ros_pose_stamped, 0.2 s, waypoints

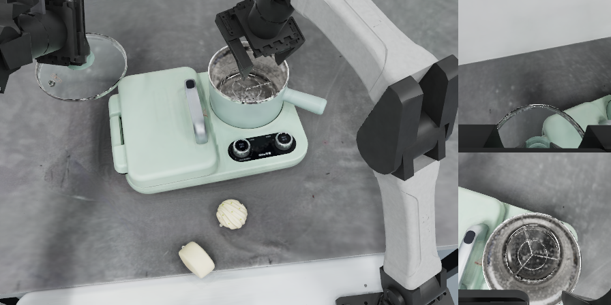R 412 -123 183, 36 15 -92, 40 -92 1, 73. L 432 191 240, 80 -21 -56, -25 -97 0, 27. Camera -116 7 760, 52 -7 -85, -12 -99 1
right_pose: {position: {x: 0.4124, y: -0.1231, z: 0.1827}, orientation: {x: -0.959, y: -0.201, z: -0.194, w: 0.038}}
right_gripper: {position: 0.0725}
left_pose: {position: {x: 0.4316, y: 0.1912, z: 0.2398}, orientation: {x: 0.877, y: -0.113, z: 0.463, w: 0.058}}
left_gripper: {position: 0.0268}

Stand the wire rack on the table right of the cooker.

right_gripper: {position: 0.0711}
left_pose: {position: {x: 0.4313, y: 0.1913, z: 0.2404}, orientation: {x: 0.878, y: -0.112, z: 0.461, w: 0.058}}
left_gripper: {position: 0.0000}
